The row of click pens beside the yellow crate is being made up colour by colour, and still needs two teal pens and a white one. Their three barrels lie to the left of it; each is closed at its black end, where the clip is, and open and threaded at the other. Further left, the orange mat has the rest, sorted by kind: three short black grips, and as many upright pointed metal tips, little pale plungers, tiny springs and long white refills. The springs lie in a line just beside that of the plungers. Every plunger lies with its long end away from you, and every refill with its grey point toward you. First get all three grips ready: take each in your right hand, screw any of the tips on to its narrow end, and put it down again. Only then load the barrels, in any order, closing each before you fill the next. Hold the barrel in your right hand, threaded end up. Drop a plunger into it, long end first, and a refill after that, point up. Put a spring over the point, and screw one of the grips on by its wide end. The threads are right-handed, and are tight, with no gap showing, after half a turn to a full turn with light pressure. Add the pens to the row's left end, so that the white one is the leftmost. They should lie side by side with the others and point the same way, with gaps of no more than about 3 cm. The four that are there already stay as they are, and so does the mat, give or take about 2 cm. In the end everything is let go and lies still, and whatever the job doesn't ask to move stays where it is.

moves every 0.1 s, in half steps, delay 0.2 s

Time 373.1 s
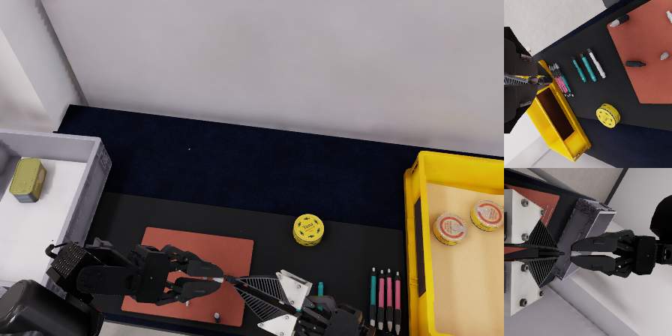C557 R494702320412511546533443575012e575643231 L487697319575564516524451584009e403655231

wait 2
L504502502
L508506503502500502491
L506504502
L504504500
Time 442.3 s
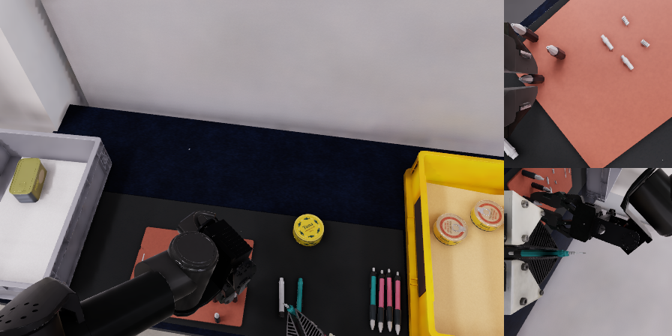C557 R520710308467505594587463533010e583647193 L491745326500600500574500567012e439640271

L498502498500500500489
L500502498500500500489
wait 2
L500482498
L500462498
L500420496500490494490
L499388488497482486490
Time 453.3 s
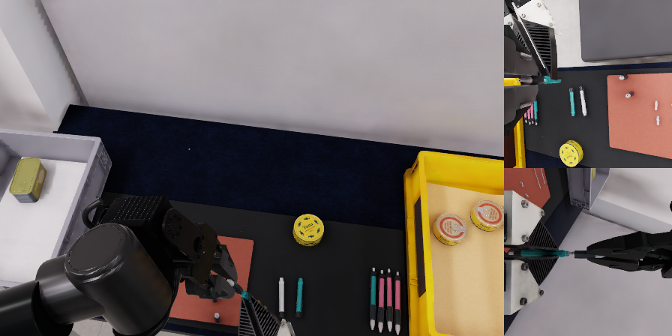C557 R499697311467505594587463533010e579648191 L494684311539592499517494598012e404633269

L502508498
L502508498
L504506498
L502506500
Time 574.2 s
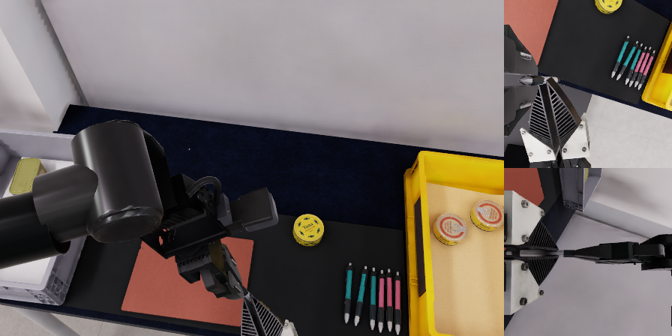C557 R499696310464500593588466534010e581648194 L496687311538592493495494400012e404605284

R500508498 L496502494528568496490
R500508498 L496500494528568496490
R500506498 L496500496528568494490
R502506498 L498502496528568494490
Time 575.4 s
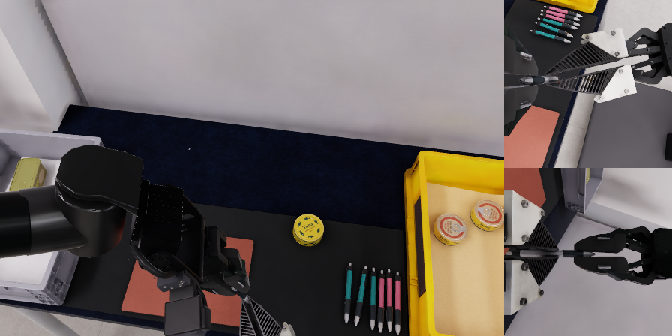C557 R499698310463501593587466535010e580648194 L495689311538592492408538509012e402596286

R500496502 L500498500526568494490
R500496502 L500498500526566496490
R502496502 L502498500526566496490
L500496500528568494490e512498505
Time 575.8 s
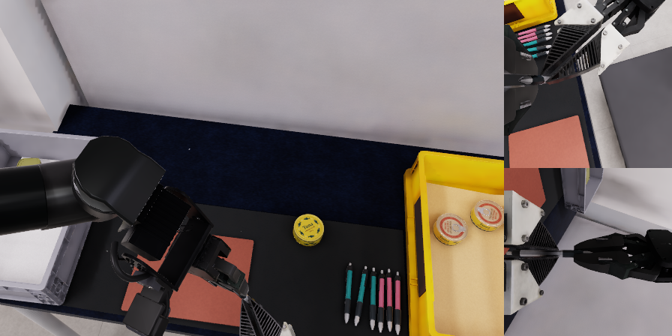C557 R499698310463501593587466535009e580648194 L495689311538592492427535558012e406593288

L500500500500500500490
L500500500500500500490
L498504502506516498490
L500498500504510500490
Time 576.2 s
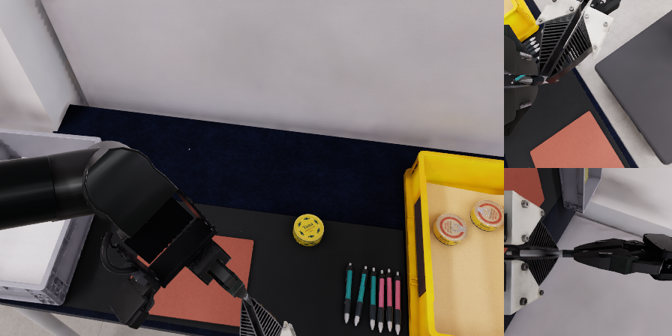C557 R499697310463501593587466535010e581648194 L495688311538592492438532572012e408593288

hold
hold
Le502488502
Le502488502
hold
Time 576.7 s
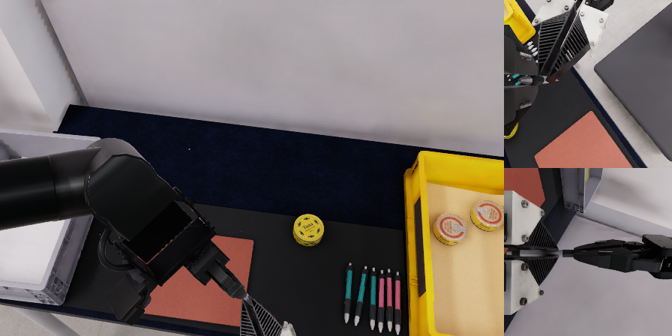C557 R499697310463501593587466535010e581648194 L495688311538592492440532573012e408593288

hold
hold
L498500500500500500515
L498500500500500500515
L498498500500500500513
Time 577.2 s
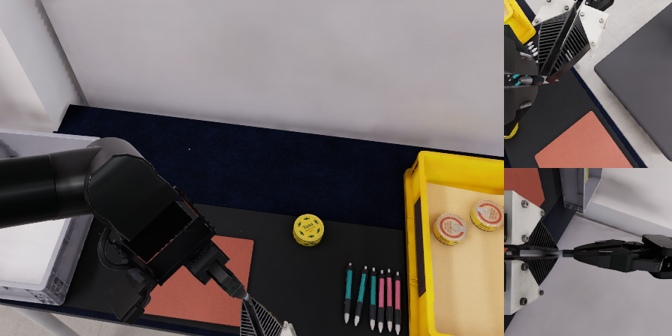C557 R499697310463501593587466535010e581648194 L495688311538592492440532573013e408592289

R504512500 L502494500500500500505
R512530499 L500490500
R518542497 L498488502
R530552504497488484491 L494478502
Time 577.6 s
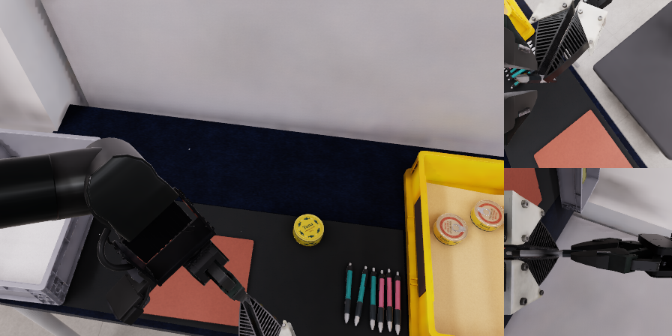C557 R499697310463500593587466535010e581648195 L495688311538592492440531573025e408591289

R537552511498476470491 L490472503
R564544525498464450491 L490470505
R571540532499456438491 L492474505
R582518541500446428491 L494480502
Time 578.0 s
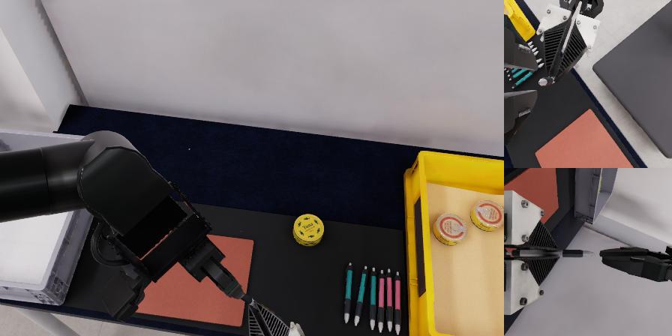C557 R505709311446514583568449553010e590642201 L493684311537592491440531573025e406589288

R584512547499440420491 L498486502
R591504557503440417491 L500490500
R589504561503440419491 L500494502
R581512562501440420491 L500494502
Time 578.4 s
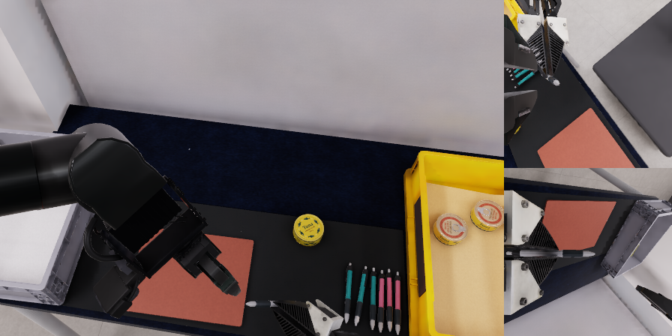C557 R518716315433551554505431572010e603629214 L492682311537592492440531573025e406588288

R577514564504440421491 L500496502
R568518565504438423491 L500496502
R559524563502438424491
R553530564502438426491e416482627
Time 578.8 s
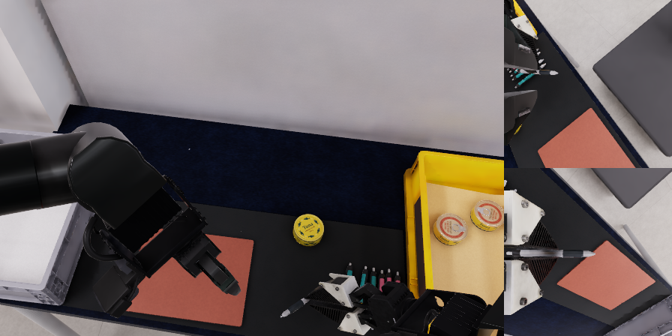C557 R536725321455586525438450560010e600621233 L492682312538592492440531573025e405588288

R545532561500438428491e398482623
R532534550499448438491
R522532542500454446491
R506526530501472468491
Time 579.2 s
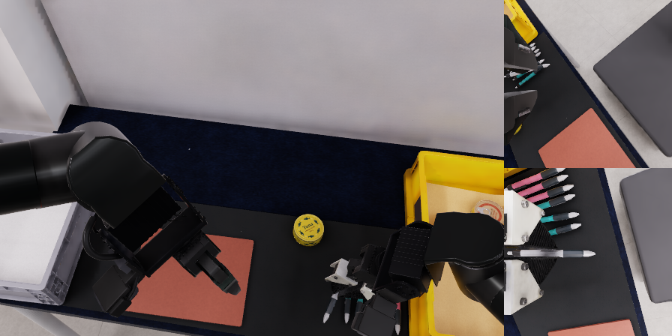C557 R549735328494599513404491528010e585618252 L492682312538592492440531573025e405588288

R489524517501488488491
R492516505
R500508498
hold
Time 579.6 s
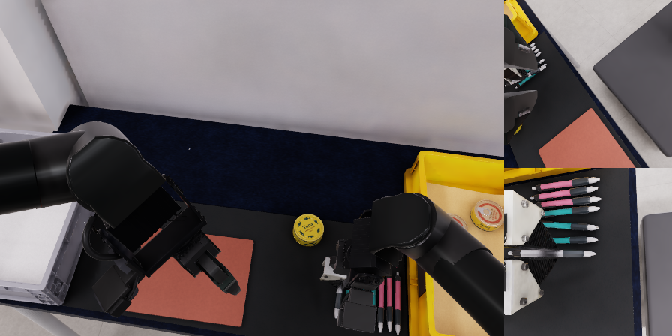C557 R549738331503599513402501519010e575617259 L492682312538592492440531573025e405588288

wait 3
R498512500
R498524500
R498530496
R496532496
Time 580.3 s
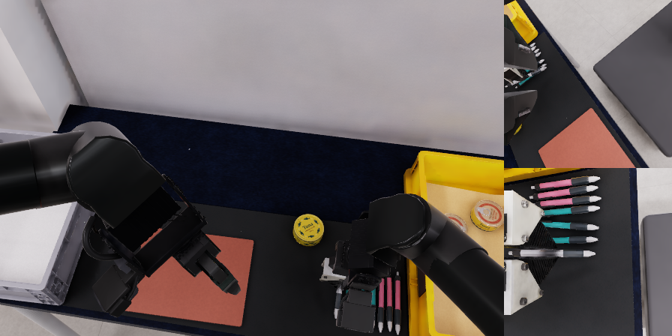C557 R549740332503599514402501519010e573618260 L492682312538592492440531573025e405588288

R496530498
R496528498
R496526498
R498526496
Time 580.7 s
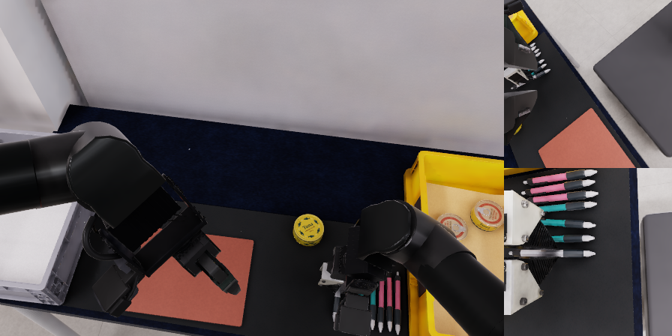C557 R548746332503599514402501519010e568619261 L492682312538592492440531573025e405588288

R497524492
R497520492
R497516490
R497510490
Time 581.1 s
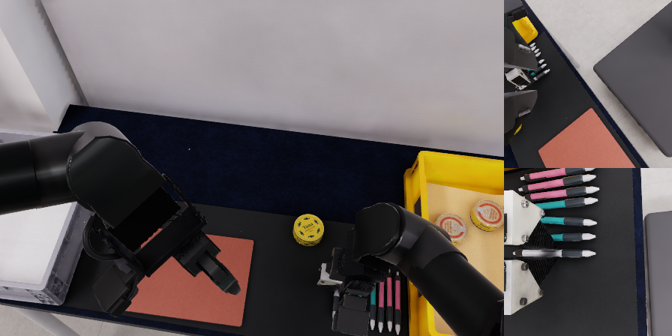C557 R548749333503599514402500519010e564620262 L492682312538592492440531573025e405588288

R497508488
R497508488
R497508490
R499508490
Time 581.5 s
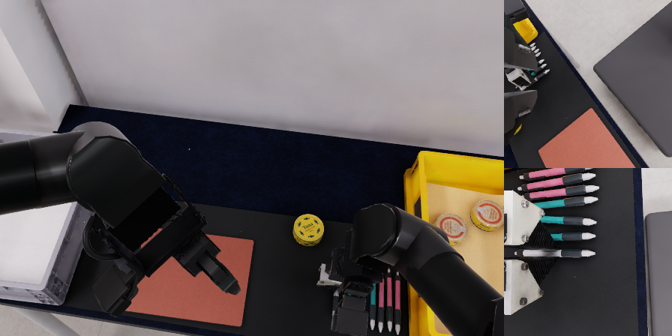C557 R548749333504599514402501519009e563620262 L492682312538592492440531573025e405588288

R497508490
R497508490
R497508490
R497506490
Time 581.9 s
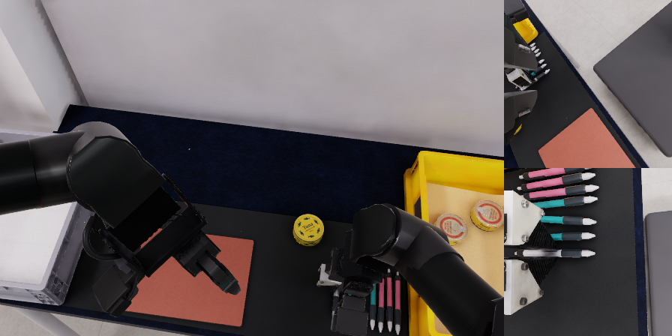C557 R548749333503599514402501519009e563620262 L492682312538592492440531573025e405588288

R497506490498500502516
R499506490498500502516
R501504490498500500513
R504500498500502500507
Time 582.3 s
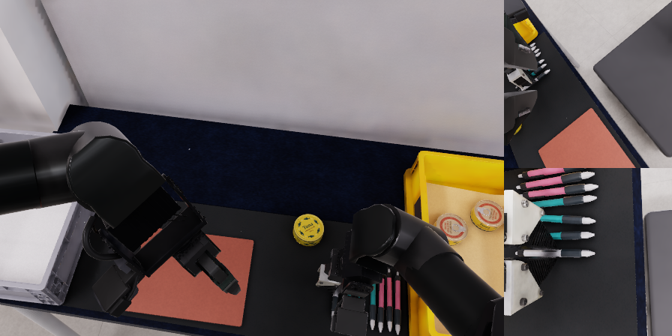C557 R548750331503599513402500519017e564621262 L492682312538592492440531573025e405588288

R500488502
R502478502
R505452516
R508430529
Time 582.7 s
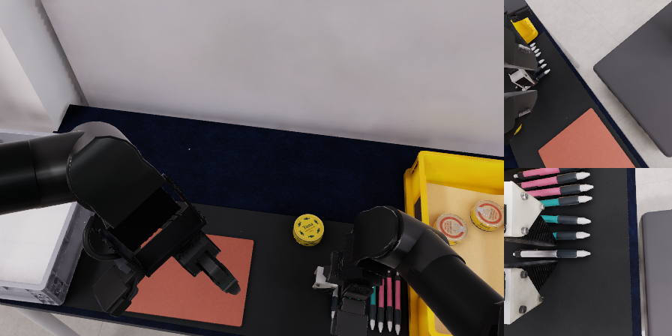C557 R548747330503599512402500519023e567619262 L492682312538592492440531573025e405588288

R509420541
R510424543
R509444535
R506462528
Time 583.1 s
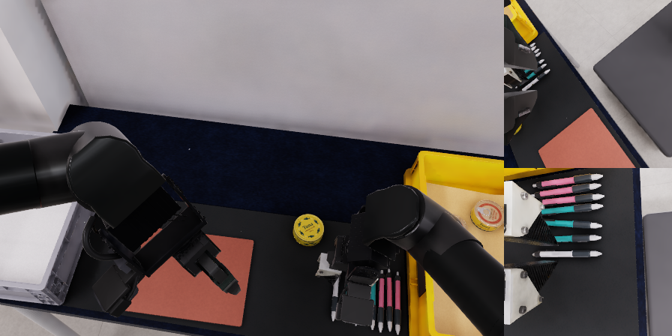C557 R549735336502599512402500519023e570615263 L492682312538592492440531573025e405588288

R503480514
R497490508
R496494504
R496496504
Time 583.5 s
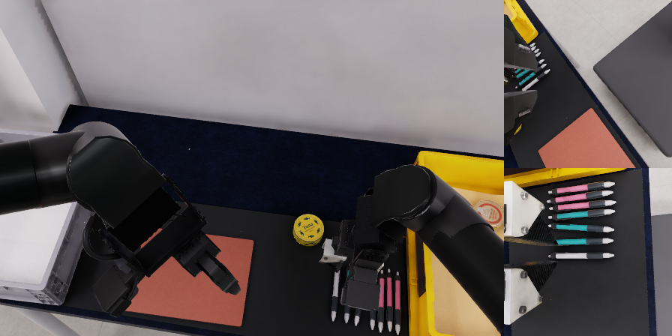C557 R550732338503599513402500520023e570613264 L492682312538592492440531573025e405588288

R496496504
R496496504
R498496502
hold
hold
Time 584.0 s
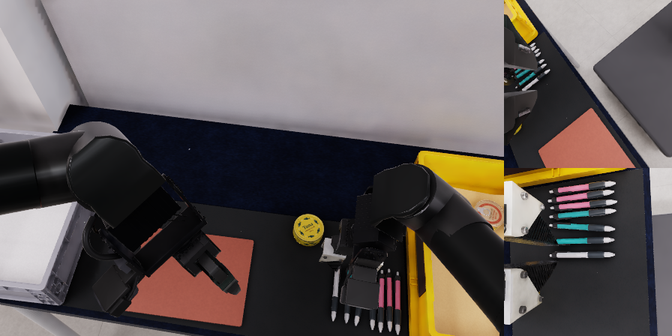C557 R550732338503599513402500520023e570613264 L492682312538592492440531573025e405588288

hold
hold
hold
hold
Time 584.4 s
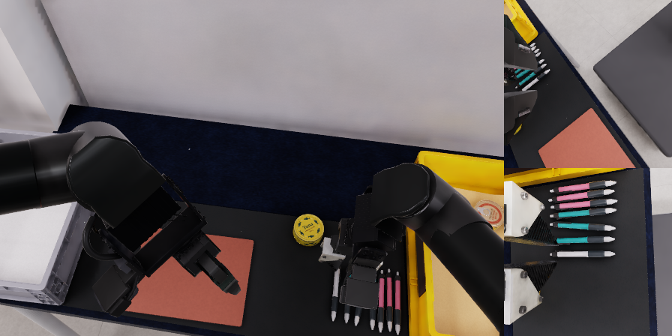C557 R549731338503599513402500520023e570613264 L492682312538592492440531573025e405588288

hold
hold
hold
hold
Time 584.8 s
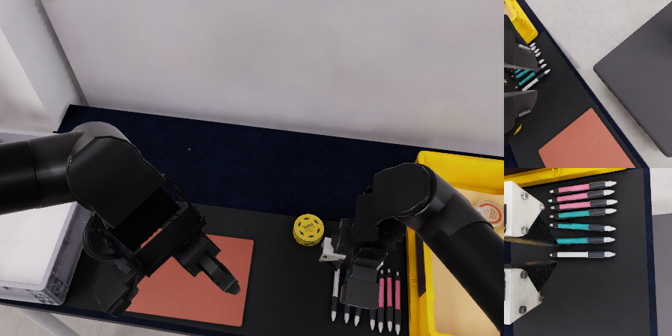C557 R549731338503599513402500520023e570613264 L492682312538592492440531573025e405588288

hold
hold
hold
hold
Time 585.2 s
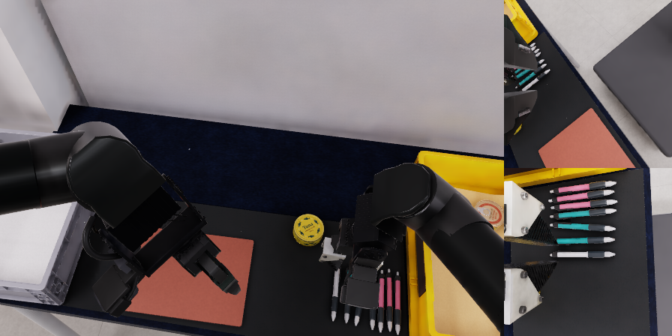C557 R549731338503599513402500520023e570613264 L492682312538592492440531573025e405588288

done
